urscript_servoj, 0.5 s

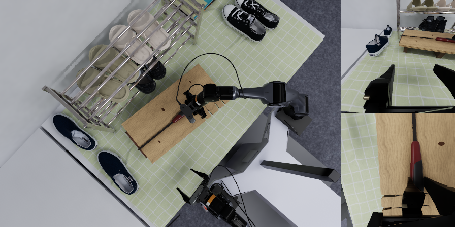R joints 39 127 -112 12 62 -44, 382 61 114, 13 32 -94, 98 -19 7, 31. L joints -1 -1 2 10 25 -11, 172 316 124, 92 7 -39, 8 -100 0, 100. Camera 328 259 1358, 8 -10 -99, -75 -67 1
servoj([0.6811, 2.2120, -1.9615, 0.2049, 1.0826, -0.7651]) # right
rq_move(177) # right
servoj([-0.0163, -0.0088, 0.0384, 0.1665, 0.4310, -0.1851]) # left
rq_move(0) # left

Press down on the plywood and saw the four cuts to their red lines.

servoj([0.7086, 1.9821, -1.7005, 0.3938, 1.1510, -0.4221]) # right
rq_move(255) # right
servoj([-0.0334, 0.1402, -0.0854, 0.1403, 0.5272, -0.1121]) # left
rq_move(24) # left
